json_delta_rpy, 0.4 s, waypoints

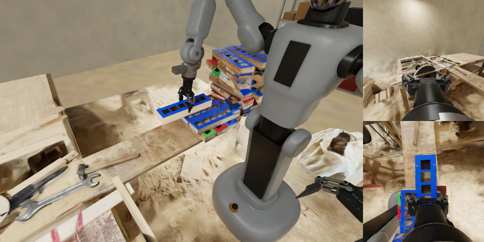R 292 -363 926, 10 -1 -99, -1 -100 1, 83. L 419 325 1082, 92 -30 -26, -31 -95 0, 102. Camera 737 318 1470, -42 -67 -61, -85 53 0

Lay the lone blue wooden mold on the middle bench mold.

{"right": {"position": {"x": -79.2, "y": 10.3, "z": -15.6}, "rotation": {"roll": 0.7, "pitch": 0.8, "yaw": 0.1}, "grip": 0.41}}
